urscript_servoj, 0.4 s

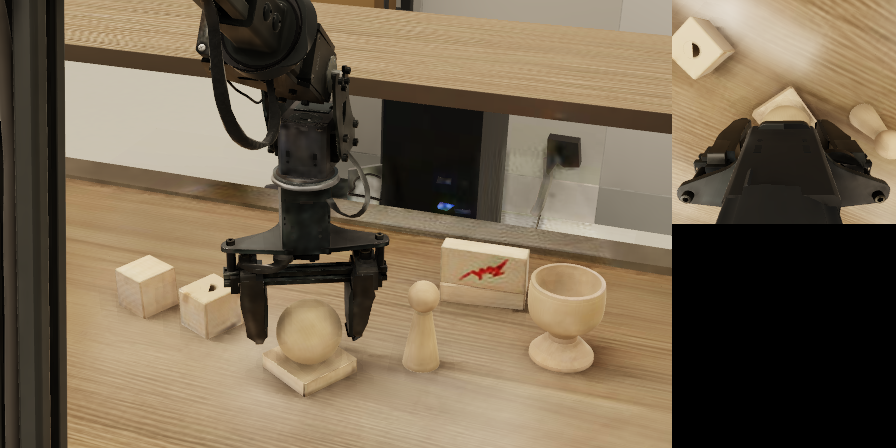R joints 5 15 18 1 57 -21, 320 20 41, -1 0 -100, 41 -91 -1, 50. Camera -199 -175 382, 85 29 -45, 32 -95 0
servoj([0.0807, 0.2546, 0.3201, 0.0244, 1.0016, -0.3668])
rq_move(3)

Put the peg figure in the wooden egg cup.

servoj([0.0107, 0.1987, 0.1729, 0.0260, 1.2065, -0.4364])
rq_move(0)
